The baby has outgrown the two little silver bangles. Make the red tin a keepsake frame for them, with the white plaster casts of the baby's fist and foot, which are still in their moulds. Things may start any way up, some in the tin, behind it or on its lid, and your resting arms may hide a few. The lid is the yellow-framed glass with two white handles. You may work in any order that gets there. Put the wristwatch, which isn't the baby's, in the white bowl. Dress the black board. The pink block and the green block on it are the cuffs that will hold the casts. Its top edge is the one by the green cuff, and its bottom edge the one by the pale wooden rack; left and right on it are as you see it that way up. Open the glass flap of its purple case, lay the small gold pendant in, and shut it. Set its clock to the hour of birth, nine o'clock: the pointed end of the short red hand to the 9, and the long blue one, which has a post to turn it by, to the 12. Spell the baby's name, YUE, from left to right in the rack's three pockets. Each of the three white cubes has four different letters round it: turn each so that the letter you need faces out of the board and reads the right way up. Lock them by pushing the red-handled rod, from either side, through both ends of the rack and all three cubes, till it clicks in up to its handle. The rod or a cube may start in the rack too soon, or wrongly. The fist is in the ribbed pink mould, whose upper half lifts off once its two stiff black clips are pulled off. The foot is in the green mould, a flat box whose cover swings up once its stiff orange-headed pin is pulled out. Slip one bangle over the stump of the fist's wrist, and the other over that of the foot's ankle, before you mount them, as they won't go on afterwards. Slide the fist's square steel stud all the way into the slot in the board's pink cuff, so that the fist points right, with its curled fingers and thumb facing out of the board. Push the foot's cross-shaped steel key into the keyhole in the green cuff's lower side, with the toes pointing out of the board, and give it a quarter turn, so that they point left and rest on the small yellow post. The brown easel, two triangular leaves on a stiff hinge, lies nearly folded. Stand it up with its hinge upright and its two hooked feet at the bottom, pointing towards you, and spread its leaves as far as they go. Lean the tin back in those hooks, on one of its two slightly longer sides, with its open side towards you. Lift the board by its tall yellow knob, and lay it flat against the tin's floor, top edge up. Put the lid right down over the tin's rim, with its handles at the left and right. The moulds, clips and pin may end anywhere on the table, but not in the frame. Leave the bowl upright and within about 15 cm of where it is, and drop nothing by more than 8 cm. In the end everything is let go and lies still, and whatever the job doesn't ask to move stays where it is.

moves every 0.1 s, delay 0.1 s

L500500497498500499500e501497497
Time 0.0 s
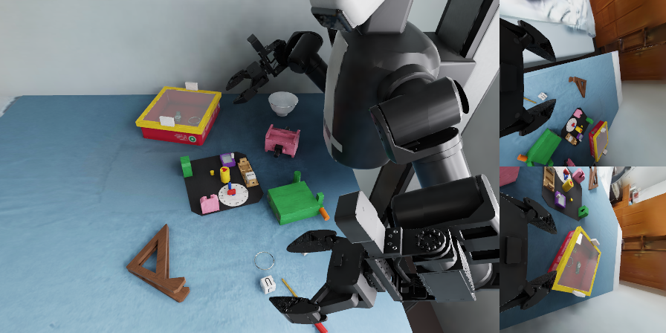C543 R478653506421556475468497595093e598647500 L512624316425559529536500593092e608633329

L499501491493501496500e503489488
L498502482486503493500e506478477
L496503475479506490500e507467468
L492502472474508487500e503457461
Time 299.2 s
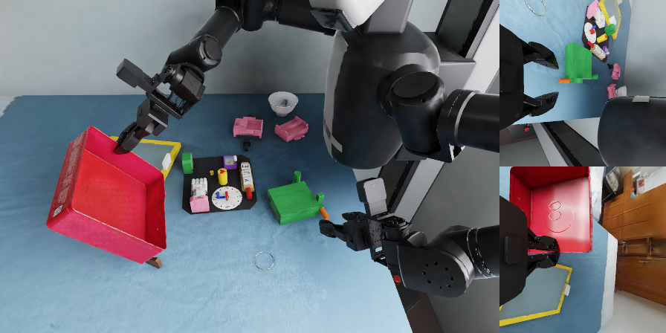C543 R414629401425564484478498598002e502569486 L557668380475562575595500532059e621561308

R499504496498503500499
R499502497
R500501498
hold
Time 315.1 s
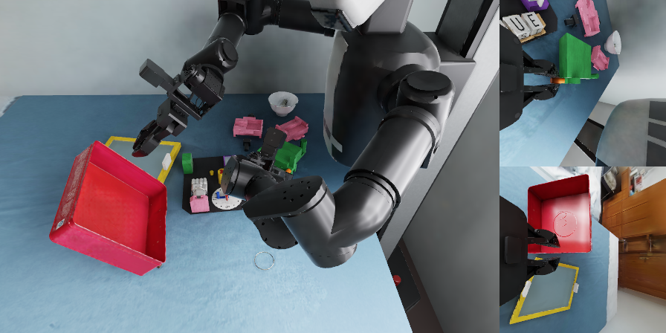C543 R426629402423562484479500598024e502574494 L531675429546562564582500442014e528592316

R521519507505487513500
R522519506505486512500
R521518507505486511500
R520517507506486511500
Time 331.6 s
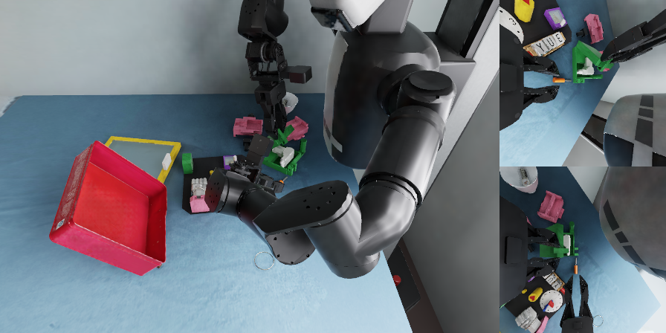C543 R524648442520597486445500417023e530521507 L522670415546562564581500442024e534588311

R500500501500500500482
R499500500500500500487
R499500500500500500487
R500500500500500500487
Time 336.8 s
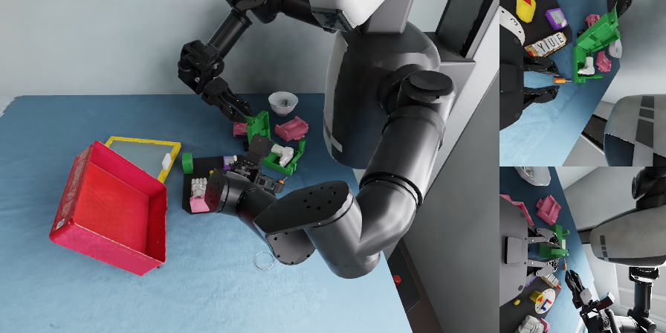C543 R501642458576541450445500416027e511576522 L521671414545562564582499443024e535588310

L482504473491486502500e524492482
L480504464489482502500e531490479
L478503456488479503500e538489478
L481502450487478503500e544490478
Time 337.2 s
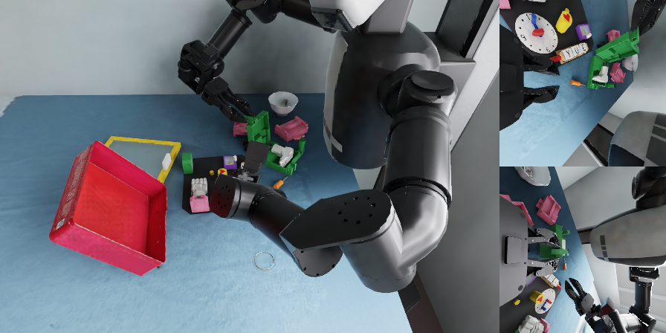C543 R501642458576541450445500416027e511576522 L515673404532571563591495459024e543585304

L485500445486476503500e549492480
L489498443486476504500e552494483
L494496443487476504500e552496487
L499495445488477503500e550498492
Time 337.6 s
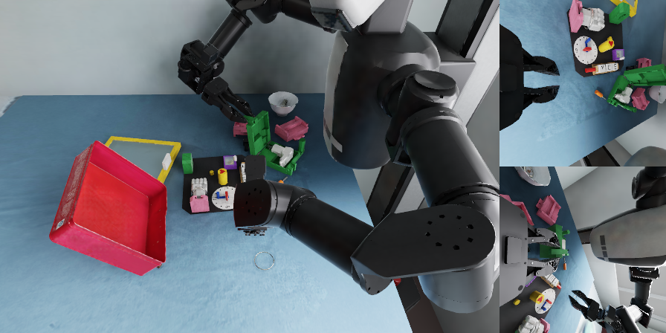C543 R501642458576541450445500416027e511576522 L509674378506586551600494498024e564582296

L505495449489479502500e546500496
L507494456491481501500e541503499
L509495465493484501500e534504501
L508496475494488501500e525503501
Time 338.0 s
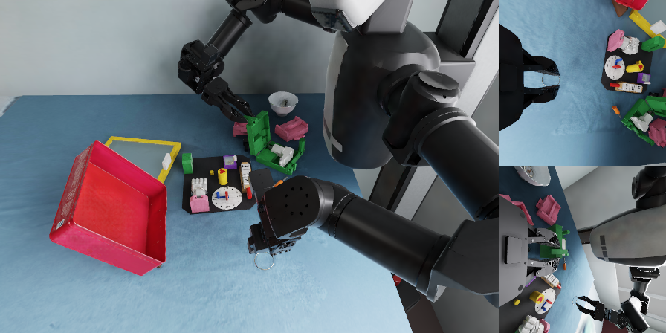C543 R501642458576541450445500416027e511576522 L511673357491593537596498528024e582582294

L505497486496493501500e515502501
L501498496e506501501
hold
hold
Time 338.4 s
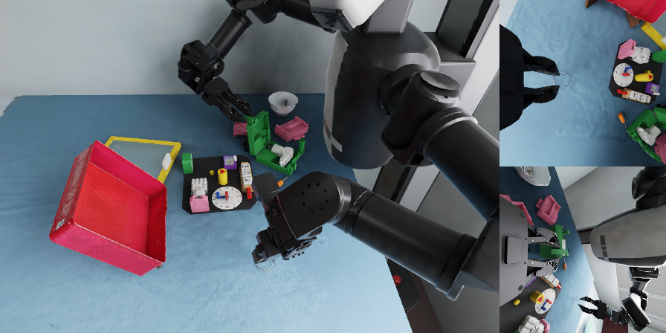C543 R501642458576541450445500416027e511576522 L513672352487594531593500537024e588583295

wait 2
R493497505504500507500
R487494509509500514500
R488485504512503514500
R495481497513507510500
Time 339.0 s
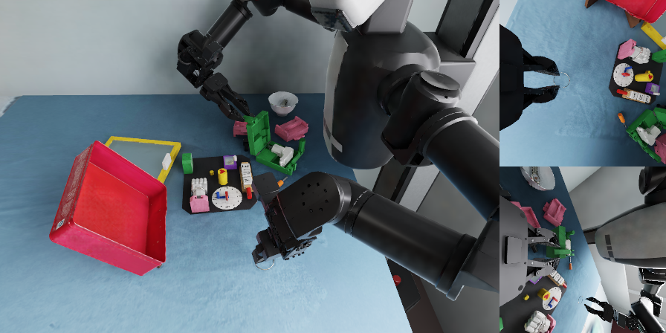C543 R498642459571554454445501417027e513568523 L513672352487594531593500537024e588583295

R504480489513510506500
R510481485513512504500
R514484485513512504500
R514488486513513504500
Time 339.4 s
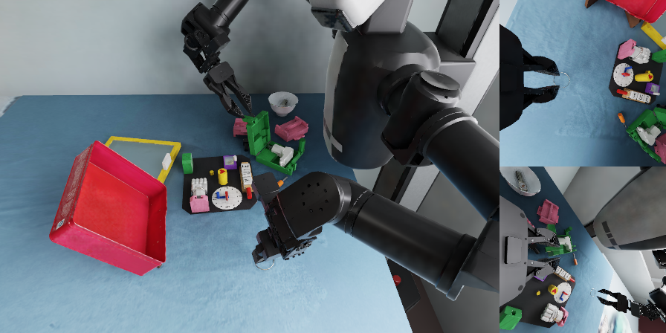C543 R500636454558568455431512428027e520549525 L513672352487594531593500537024e588583295

R515492487513513504505
R515495489513513504505
R515499490512513504507
R515501491512513505505
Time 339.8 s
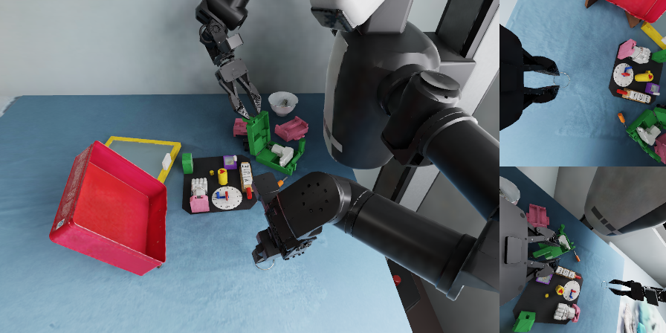C543 R505634449545579459417519447031e528533522 L513672352487594531593500537024e588583295

R516504493513514504506e518468479
R515505493513514504500
R515508494513514504500
R515509494512513504500
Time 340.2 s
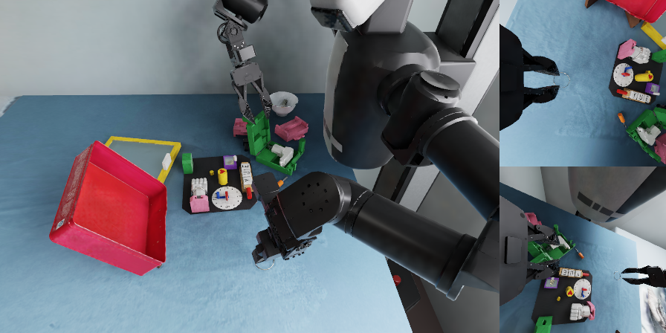C543 R511637446531589466407522471037e534521513 L513672352487594531593500537024e588583295

R515511495512513504500
R515512495512514503500
R515514495512514503500
R514515495513513503500e493498475
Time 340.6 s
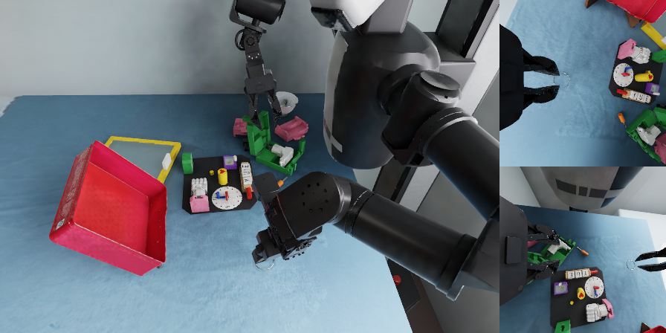C543 R516642444520595476402519496037e537514501 L513672352487594531593500537024e588583295

R514516496513513503500e488504478
R515517492511513502500
R514518495511514502500
R513519496512514502500e485509468
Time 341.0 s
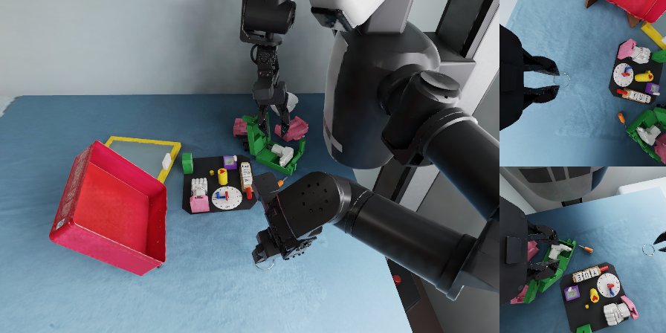C543 R522649443512599491403513521037e534514488 L513672352487594531593500537024e588583295

R512518497511513501500e481515476
R512516494508511500500
R508513496507509501500
R503507497504504501500e481516503
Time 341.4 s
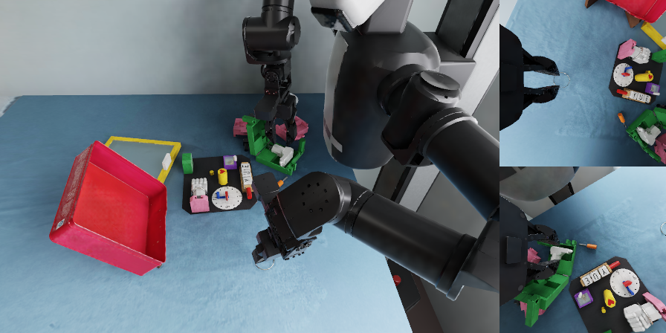C543 R526656442509600505409506540037e529518477 L513672352487594531593500537024e588583295

R505506497503504499500e481516506
R505507495503505499500
R505507496503504500500
R503505498503504500500e487513504
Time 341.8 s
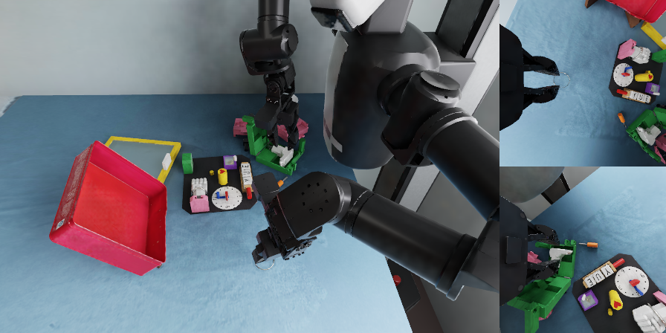C543 R528659442509599510411504545037e524522476 L513672352487594531593500537024e588583295

R503505497502504500500e485516508
R504505496501504500500
R504505496502504500500
R502504498502503500500e488515506
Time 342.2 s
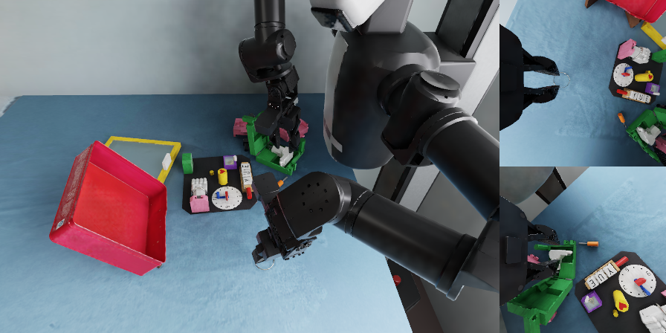C543 R529661442509599514414500551037e519527477 L513672352487594531593500537024e588583295

R500502498e488513510
R502501497
R500500497
hold
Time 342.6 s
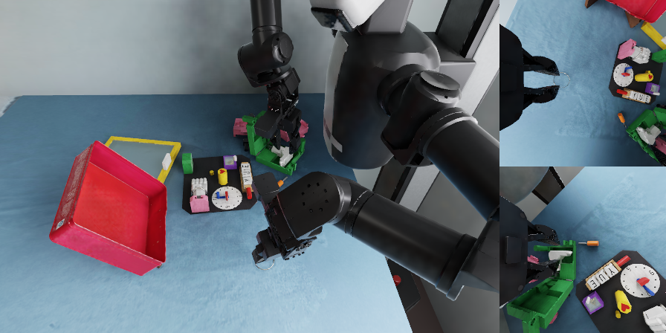C543 R529662441509598515415500552037e517531478 L513672352487594531593500537024e588583295

hold
R499506500500502500500
R498512501500503500500
R498515503500504500491e484523515
R498515503500504500491e481528521
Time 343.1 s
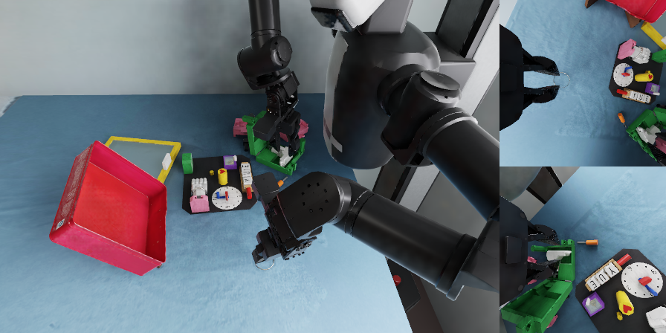C543 R529664441509598515416500554037e516532478 L513672352487594531593500537024e588583295

R503514499499503498493
R502512499
R500511501e489522514
R501511501e488527518
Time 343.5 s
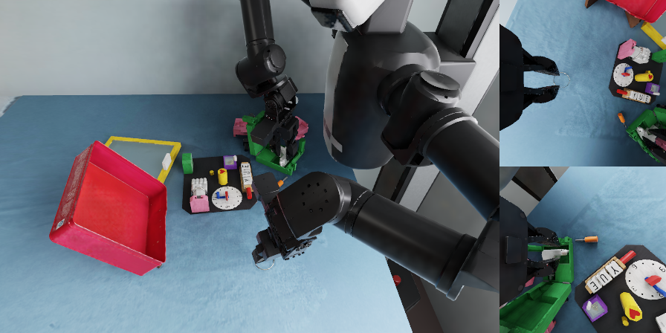C543 R529670443509598515417499556030e510541483 L513672352487594531593500537024e588583295

R504508499
R502505499
R500502499499500501471e496511510
R499501499499500501471e497510510
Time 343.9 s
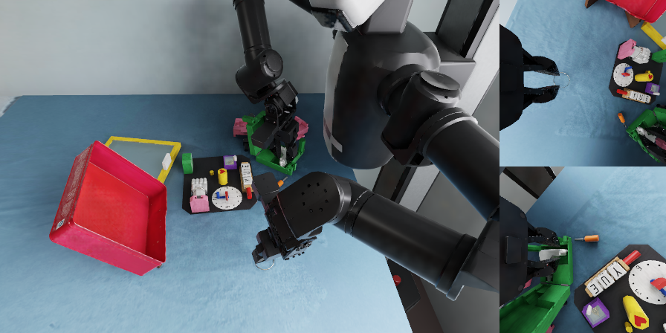C543 R529673443510598515417500556025e507548487 L513672352487594531593500537024e588583295

R502500498499501499480
R501500499500500499483
R501500499500500499483
R501500499500500500483
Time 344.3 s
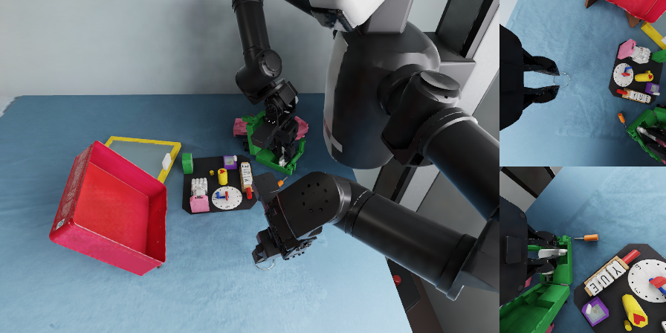C543 R529673443510598515417500556018e506550489 L513672352487594531593500537024e588583295

R501497499
R501494499
R500488499e500503513
R499483500e501502517
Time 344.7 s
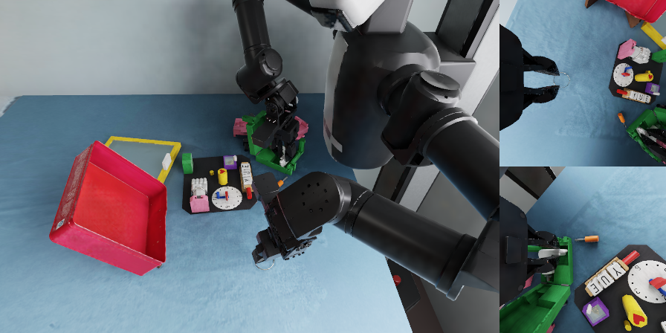C543 R529671443509598515417499556018e506549489 L513672352487594531593500537024e588583295

R501482498
R500481498
R498488499
R498496499e501500505
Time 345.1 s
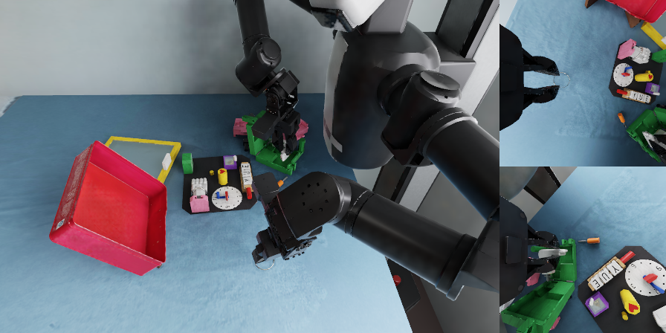C543 R530665443510598515417500556018e507548493 L513672352487594531593500537024e588583295

Re499503504
hold
hold
hold
